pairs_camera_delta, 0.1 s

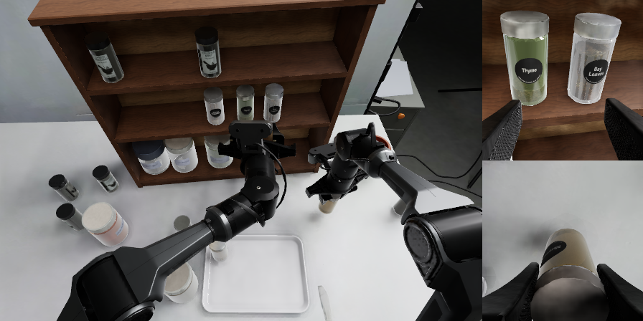R 238 95 767, 2 58 82, 95 -27 17, 42. L 41 -72 664, 12 -67 73, 99 3 -13, 63. Camera 778, -2 -58 -81

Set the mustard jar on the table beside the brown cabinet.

R: position x=-29 y=-7 z=+3 rotation rx=-0.2 ry=-7.2 rz=-10.1 grip=-42 | L: position x=-19 y=+44 z=+5 rotation rx=-10.1 ry=-1.1 rz=-3.9 grip=+11
